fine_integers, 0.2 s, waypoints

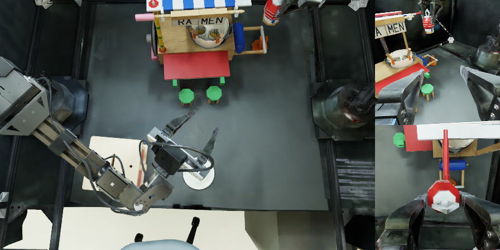R 190 -182 286, -3 32 -95, 100 7 -1, 47. L -107 -4 267, 79 -61 -7, -61 -79 0, 56. Camera -239 26 818, 22 1 -97, 2 -100 -1
19008,-18216,28613,-19602,-21046,-3153,4735,-10667,-361,26733,19193,-6481,17817,5643

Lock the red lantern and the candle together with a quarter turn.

18813,-17032,29224,-19502,-20974,-3336,3692,-10655,-352,26707,19199,-6493,17834,5646
